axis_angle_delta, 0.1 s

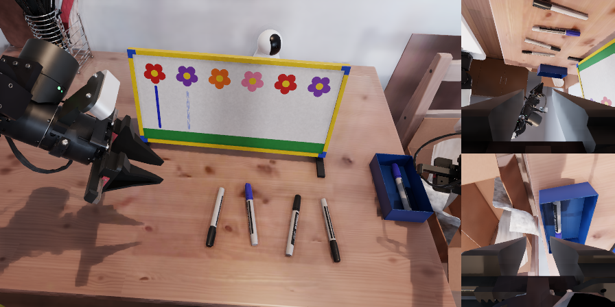R 369 -412 91, 40 -7 -91, 20 98 1, 33. L 279 104 216, 8 -78 -62, 98 17 -9, 33. Camera 2 -11 586, 65 1 -76, 5 -100 3

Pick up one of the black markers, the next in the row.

right position: -0.7 3.5 0.5; rotation: -0.10 -0.99 0.03 2.2; gripper: 3.4
left position: 0.0 0.4 0.1; rotation: -0.17 -0.29 0.94 1.6; gripper: 3.4
